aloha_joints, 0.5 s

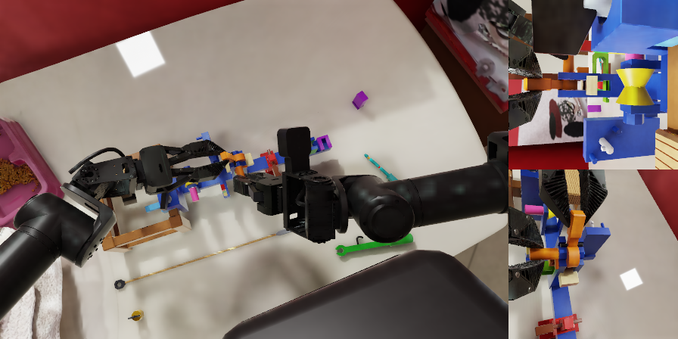R joints -34 -46 83 -126 -97 -9 -59, 339 -7 165, 52 34 -78, -4 -91 -42, 14. L joints -51 49 -89 -83 -133 20 42, 387 18 205, -3 -94 -34, 100 -3 -1, 16. Camera 168 29 942, 23 -8 -97, -33 -94 0
[-0.890, 0.863, -1.547, -1.441, -2.330, 0.348, 0.739, 0.17, -0.594, -0.802, 1.456, -2.197, -1.698, -0.165, -1.022, 0.15]

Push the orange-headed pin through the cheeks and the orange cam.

[-0.887, 0.860, -1.545, -1.437, -2.329, 0.351, 0.742, 0.32, -0.594, -0.802, 1.457, -2.196, -1.698, -0.165, -1.021, 0.00]
